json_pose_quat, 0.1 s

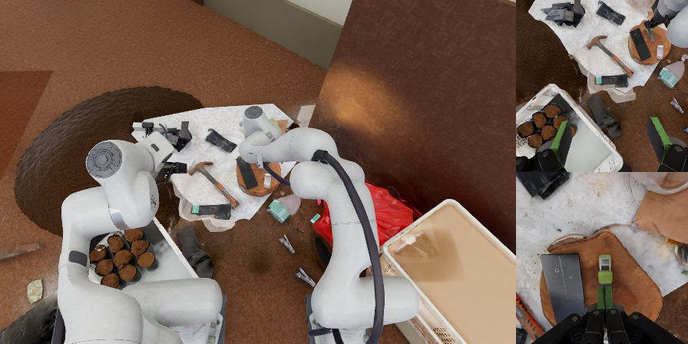R 718 35 131, 13 0 -99, 33 -94 4, 2. L 353 286 590, 48 -2 -88, -2 -100 1, 88. Camera -130 7 1369, 52 1 -86, -1 -100 -2
{"right": {"position": [0.718, 0.035, 0.131], "rotation": [0.010, 0.984, 0.167, 0.064], "gripper": 0.002}, "left": {"position": [0.353, 0.286, 0.590], "rotation": [0.010, 0.968, -0.009, 0.250], "gripper": 0.088}}

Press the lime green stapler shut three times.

{"right": {"position": [0.721, 0.035, 0.123], "rotation": [0.010, 0.985, 0.163, 0.064], "gripper": 0.000}}
